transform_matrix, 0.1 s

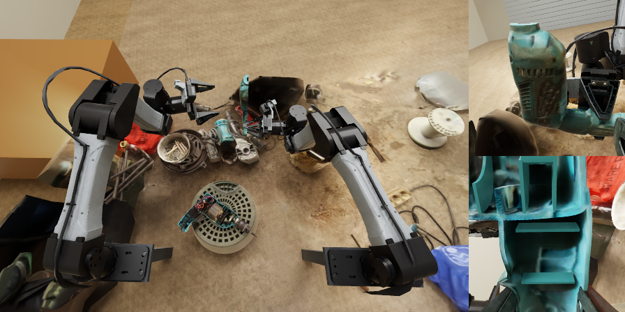R 451 -31 343, 3 100 -3, 16 -3 -99, 41. L 496 90 448, 20 -98 -1, -96 -20 -18, 97. Camera 49 5 1041, 38 1 -93, 2 -100 -1
right matrix: 0.986 0.163 0.034 0.451 -0.029 -0.032 0.999 -0.031 0.164 -0.986 -0.027 0.343; gripper: 0.041
left matrix: -0.176 -0.963 0.202 0.496 -0.050 -0.197 -0.979 0.090 0.983 -0.183 -0.014 0.448; gripper: 0.097

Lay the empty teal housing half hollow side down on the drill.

right matrix: 0.973 0.230 0.008 0.450 -0.006 -0.010 1.000 -0.028 0.230 -0.973 -0.008 0.353; gripper: 0.000
left matrix: -0.179 -0.963 0.200 0.496 -0.049 -0.195 -0.980 0.090 0.983 -0.185 -0.013 0.451; gripper: 0.098
